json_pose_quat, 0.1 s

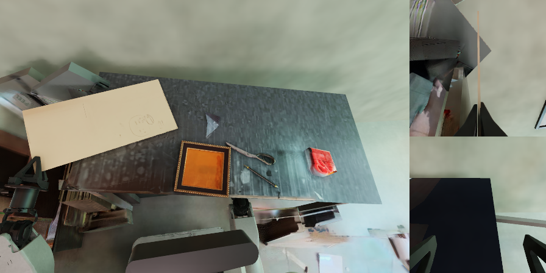R 443 -249 -235, 93 -2 -38, -2 -100 1, 89. L 447 442 35, 98 -15 9, -10 -6 99, 3. Camera 178 22 726, 41 -16 -90, -12 -98 12
{"right": {"position": [0.443, -0.249, -0.235], "rotation": [0.008, 0.830, -0.006, 0.558], "gripper": 0.089}, "left": {"position": [0.447, 0.442, 0.035], "rotation": [0.543, 0.529, 0.418, 0.501], "gripper": 0.003}}

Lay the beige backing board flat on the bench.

{"left": {"position": [0.453, 0.430, 0.024], "rotation": [0.549, 0.530, 0.425, 0.487], "gripper": 0.000}}
